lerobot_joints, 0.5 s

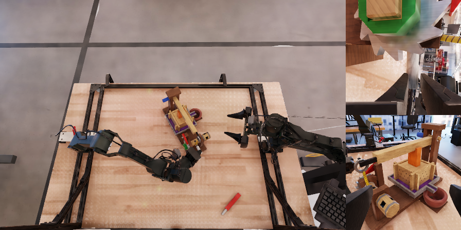R joints -14 6 6 -13 0 0, 60 -231 181, 24 95 -21, 97 -25 0, 78. L joints -18 136 85 16 -55 -117, -43 -104 81, 62 -71 -32, 18 -28 94, 11. Camera -298 5 1043, 43 1 -90, 1 -100 -1
{"right_j1.pos": -14.5, "right_j2.pos": 6.2, "right_j3.pos": 6.4, "right_j4.pos": -12.9, "right_j5.pos": -0.4, "right_j6.pos": 0.2, "right_grip.pos": 98, "left_j1.pos": -18.2, "left_j2.pos": 136.3, "left_j3.pos": 84.8, "left_j4.pos": 15.7, "left_j5.pos": -54.7, "left_j6.pos": -117.2, "left_grip.pos": 14}

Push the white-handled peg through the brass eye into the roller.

{"right_j1.pos": -14.5, "right_j2.pos": 6.2, "right_j3.pos": 6.4, "right_j4.pos": -12.9, "right_j5.pos": -0.4, "right_j6.pos": 0.2, "right_grip.pos": 99, "left_j1.pos": -18.4, "left_j2.pos": 137.4, "left_j3.pos": 86.2, "left_j4.pos": 14.6, "left_j5.pos": -57.1, "left_j6.pos": -117.5, "left_grip.pos": 0}
